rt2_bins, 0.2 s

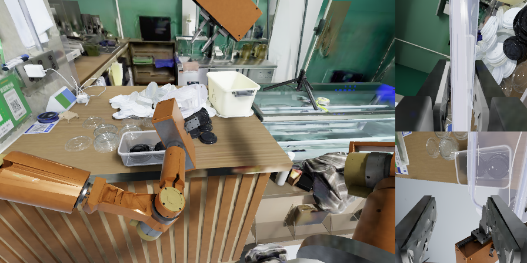R 585 -327 376, 29 51 -81, -41 -70 -59, 29. L 529 -234 206, 87 -49 2, -15 -30 -94, 10. Base. Head -32 34. Camera 107 -28 460, 70 -45 -56, -52 -85 4

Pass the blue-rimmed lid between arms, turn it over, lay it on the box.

0 128 128 128 128 128 128 170 141 183 78 170 99 131 255 128 128 127 128 128
